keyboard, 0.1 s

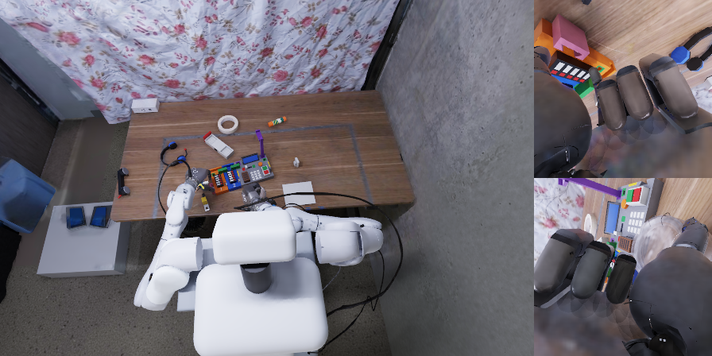R -56 1202 569, 36 61 71, 85 11 -52, 81, tips -55 -110 238, -59 -207 243, -20 -140 138, -1 -142 133, 16 -149 128. L -289 1234 623, 2 100 -2, -35 2 94, 50, tips -90 132 214, -90 196 219, -43 152 124, -25 150 119, -8 162 112. Camera 1305, -1 88 47, 100 1 0

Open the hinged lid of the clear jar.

R> d1 r2 w1 k2 j3 x43 L> z2
